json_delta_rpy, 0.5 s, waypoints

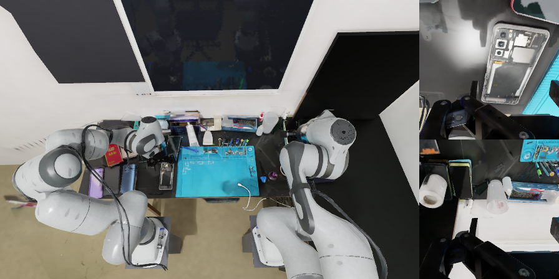R 346 -361 389, 46 1 -89, 0 100 1, 88. L 322 252 53, -35 -5 -94, 14 -99 0, 87. Camera -93 -15 1203, 46 1 -89, -1 -100 -2

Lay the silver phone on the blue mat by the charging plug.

{"left": {"position": {"x": 0.9, "y": -4.0, "z": -25.1}, "rotation": {"roll": -0.2, "pitch": -0.7, "yaw": -8.2}, "grip": 1.00}}
